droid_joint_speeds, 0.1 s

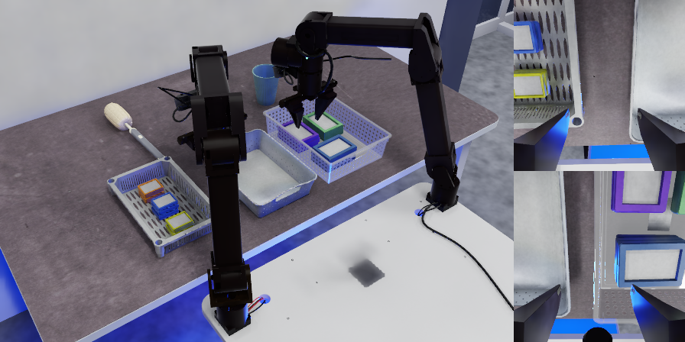R joints 34 108 101 -83 1 33, 294 -111 153, -1 0 -100, 1 -100 0, 60. L joints -27 105 98 -83 0 -26, 299 153 156, -1 -1 -100, -1 -100 1, 59. Camera -592 658 955, 63 -44 -64, -57 -82 0

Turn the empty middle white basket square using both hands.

[-0.01, 0.01, -0.01, 0.02, 0.00, -0.01, 0.34, 0.00, 0.00, 0.00, 0.00, 0.00, 0.00, 0.35]
